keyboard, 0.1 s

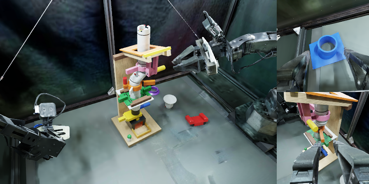R 125 345 512, -95 31 -1, -1 0 100, 22. L -359 589 425, -58 51 63, 81 36 46, 68. Camera 633, 1 67 74, 100 -1 0

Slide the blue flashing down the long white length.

L> a2 f2 w2
